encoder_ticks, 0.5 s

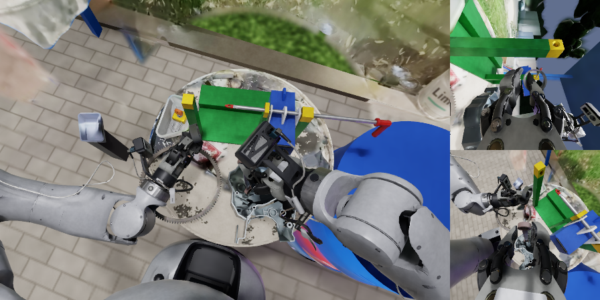R joints -19 -42 42 -125 -2 4 67, 364 -12 307, 26 74 -61, 92 -38 -7, 26. L joints 19 -34 25 -127 -43 -29 70, 420 135 189, 96 -27 2, -1 5 100, 7. Camera 233 -4 805, 27 8 -96, 28 -96 0
1836,1567,2530,625,2031,2098,2814,26,2262,1661,2332,604,1557,1719,2843,7

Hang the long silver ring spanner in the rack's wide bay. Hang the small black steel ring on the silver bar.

1875,1459,2460,762,1936,1907,2779,0,2266,1662,2329,604,1557,1719,2842,0
